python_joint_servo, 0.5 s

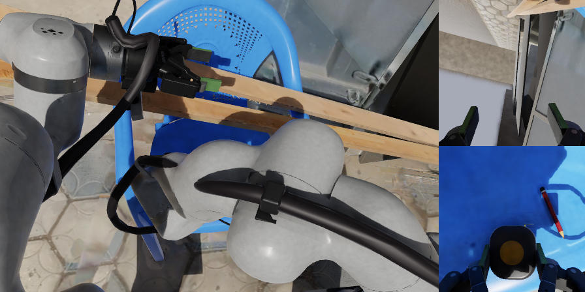R joints 58 44 1 -119 117 204 -45, 372 -5 -3, 34 -10 -93, -26 -97 0, 62. L joints 25 -21 -31 -138 -86 97 -77, 428 -2 481, 0 -95 -30, 96 9 -28, 91. Camera -13 57 1024, 46 -8 -88, -9 -99 5
right.servo_j([1.007, 0.764, 0.023, -2.076, 2.042, 3.555, -0.784])
right.gripper.move(0.062)
left.servo_j([0.431, -0.363, -0.537, -2.404, -1.496, 1.697, -1.341])
left.gripper.move(0.091)

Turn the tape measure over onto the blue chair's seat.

right.servo_j([1.069, 0.863, -0.135, -1.971, 1.978, 3.513, -0.791])
right.gripper.move(0.022)
left.servo_j([0.431, -0.362, -0.537, -2.401, -1.496, 1.697, -1.341])
